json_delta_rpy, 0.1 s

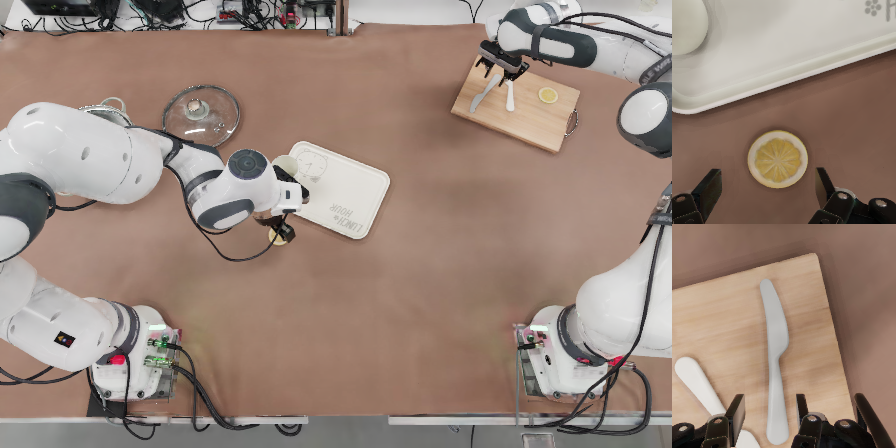R 743 -454 67, -1 0 -100, 64 77 -1, 44. L 269 186 43, 1 0 -100, -66 -75 0, 74. Camera -87 11 1048, 35 1 -94, 0 -100 -1

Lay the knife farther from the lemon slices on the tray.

{"right": {"position": {"x": 0.2, "y": 0.1, "z": -4.2}}, "left": {"position": {"x": -0.5, "y": 0.2, "z": -4.8}, "grip": 0.87}}
